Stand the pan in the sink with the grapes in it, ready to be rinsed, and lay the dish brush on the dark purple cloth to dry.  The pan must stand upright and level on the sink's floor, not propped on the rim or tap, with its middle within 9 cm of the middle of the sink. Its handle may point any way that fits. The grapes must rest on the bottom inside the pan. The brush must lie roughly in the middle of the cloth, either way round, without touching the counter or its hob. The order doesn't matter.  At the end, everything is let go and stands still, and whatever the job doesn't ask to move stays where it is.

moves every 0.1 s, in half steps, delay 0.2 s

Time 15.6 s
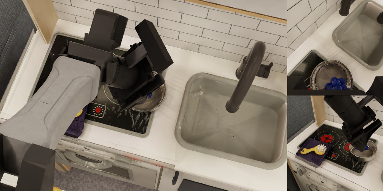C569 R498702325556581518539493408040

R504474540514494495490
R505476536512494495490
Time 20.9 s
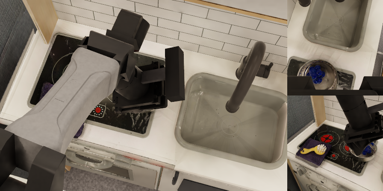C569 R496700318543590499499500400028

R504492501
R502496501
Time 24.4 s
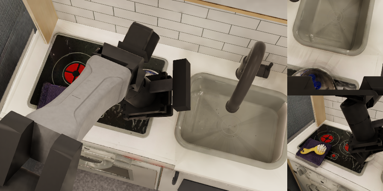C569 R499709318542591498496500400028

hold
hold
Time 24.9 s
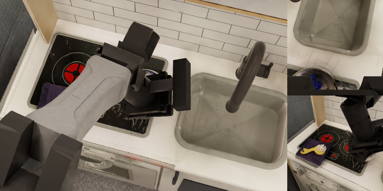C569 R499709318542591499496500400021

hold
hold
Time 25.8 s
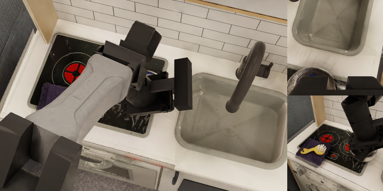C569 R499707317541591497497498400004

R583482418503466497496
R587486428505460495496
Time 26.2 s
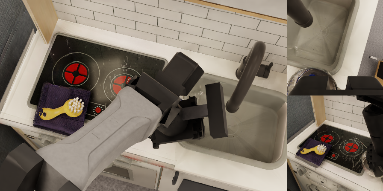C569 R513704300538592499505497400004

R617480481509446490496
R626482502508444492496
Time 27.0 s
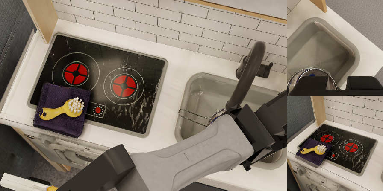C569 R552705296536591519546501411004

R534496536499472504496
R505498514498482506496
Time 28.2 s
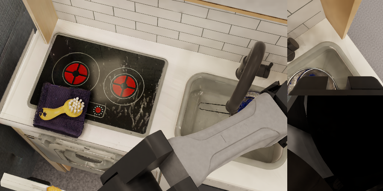C569 R564705306530591528564502423004

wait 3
R500520500
R499542502
R499564502
R498580501
R499560502
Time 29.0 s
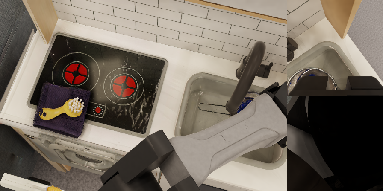C569 R564707306530591528564502423004

R505550503
R511536507502502494496
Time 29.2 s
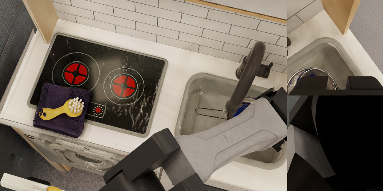C569 R562713305528592527564503423004

R513536507504502493496
R507532506
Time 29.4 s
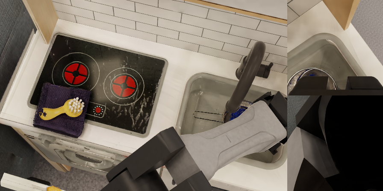C569 R562717305527592526564503423004

R501534502
R501530502
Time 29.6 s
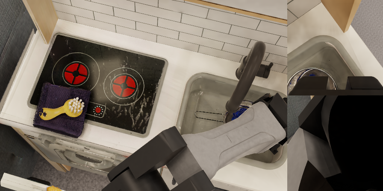C569 R563718305529592527564503423004

R501528502
R501528502
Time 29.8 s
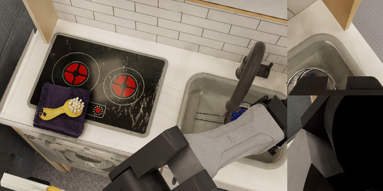C569 R563721305529592527564503423004

R499528502
R499530502
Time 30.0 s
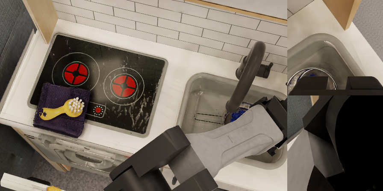C569 R563722305529592527564503423004

R498526501
R498520501
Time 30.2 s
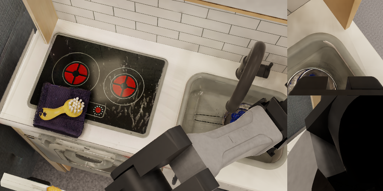C569 R563723305529592528564503423004

R498514501
R498512501
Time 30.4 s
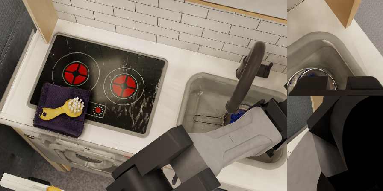C569 R563725305529592527564503423004

R498510501
R498508501
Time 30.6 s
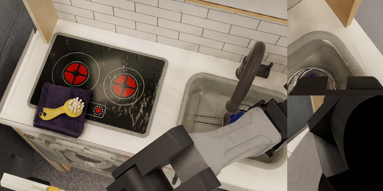C569 R563725306530591528564502423004

hold
hold
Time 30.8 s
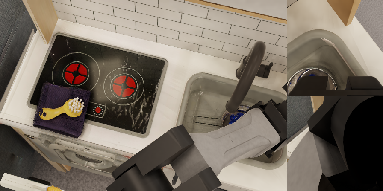C569 R563726305530591528564502423004

hold
hold
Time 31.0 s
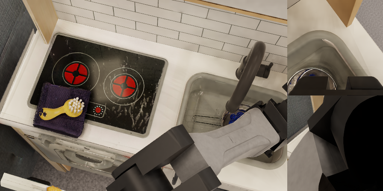C569 R563726306530591528564502423004

R499502496
R499502496
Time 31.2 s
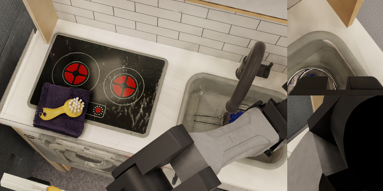C569 R563726306530591528564503423004

R499502498498500501524
R499502498498500501524
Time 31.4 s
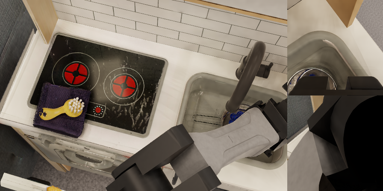C569 R563726306530591528564503423004

R499500498498500501521
hold
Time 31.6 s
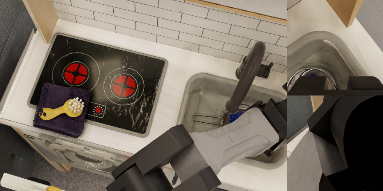C569 R563726306530591528564503423017

R499474498
R499448498
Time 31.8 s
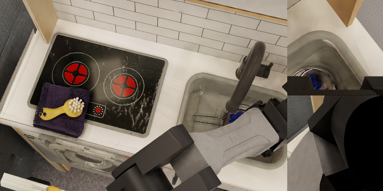C569 R563726306530591528564503423029

R501412496
R507380498
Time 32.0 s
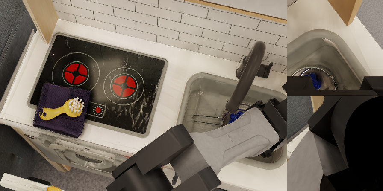C569 R563726306529592527564503423029

R501362480503500495513
R492352461504500493513
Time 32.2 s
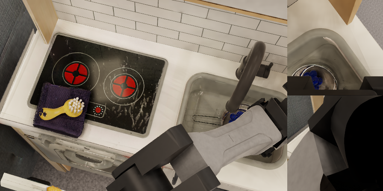C569 R562724305527593526564503423029

R481360437504498493526
R476378417502498494517
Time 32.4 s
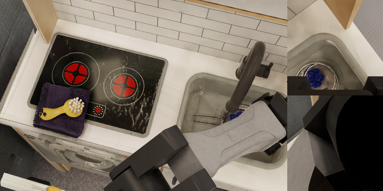C569 R562717305527593526564503423039

R470408409501498498524
R466426417500496500511
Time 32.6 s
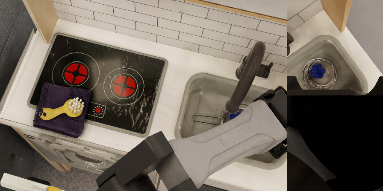C569 R561706302530591527563502422056

R472448449502494501508
R481460478502492499500
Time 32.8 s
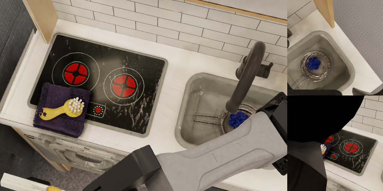C569 R560700294531592526562502421071

R489468495503492497500
R490472497503494497500
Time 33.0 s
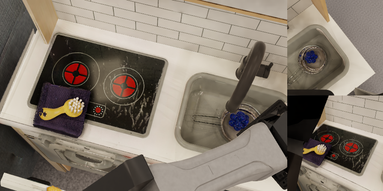C569 R558698290530592525561502421075

R491472496503494497500
R493472496503494497500
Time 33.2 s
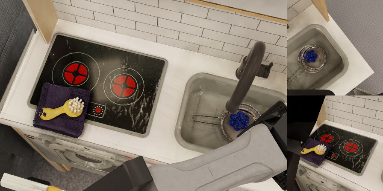C569 R558698289530592525561502421074

R496472499503496497500
R498478501
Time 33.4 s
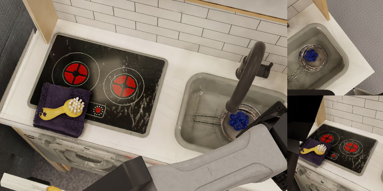C569 R558698289529592525562502421074

R500488500
hold
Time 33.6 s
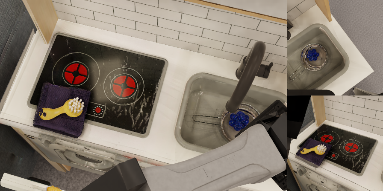C569 R557696289530592526563502422074

hold
hold
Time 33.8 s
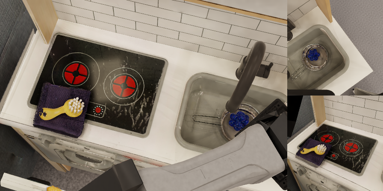C569 R557695289530591527564502423074

hold
hold
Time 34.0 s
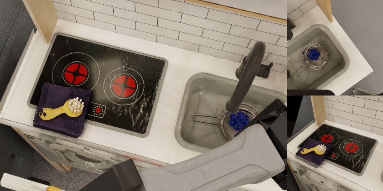C569 R556695289530592527564502423074

hold
R504500501
hold
R503500503
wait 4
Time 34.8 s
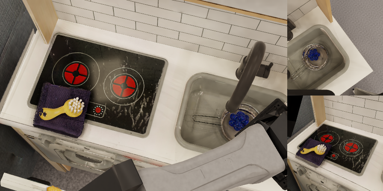C569 R557694289530591527564502423074

hold
hold
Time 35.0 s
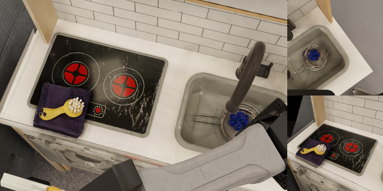C569 R557694289530591527564502423074

hold
hold
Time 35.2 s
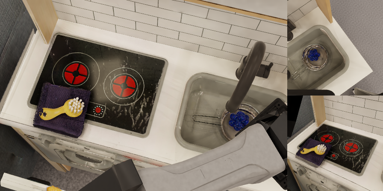C569 R557694289530591527564502423074

hold
hold
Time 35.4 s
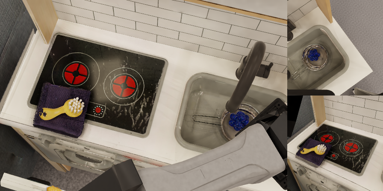C569 R557694289530591527564502423074

hold
hold
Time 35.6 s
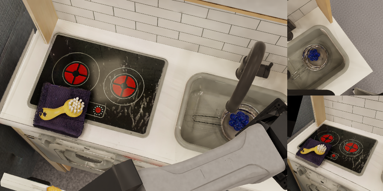C569 R557694289530591527564502423074

hold
hold
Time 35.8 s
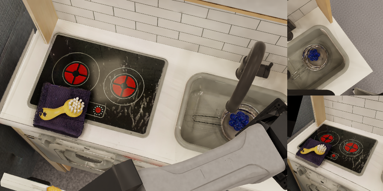C569 R557694289530591527564502423074

hold
hold
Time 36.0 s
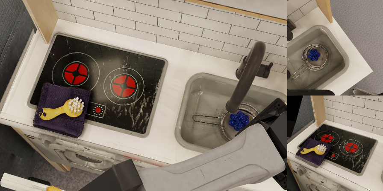C569 R557694289530591527564502423074

done
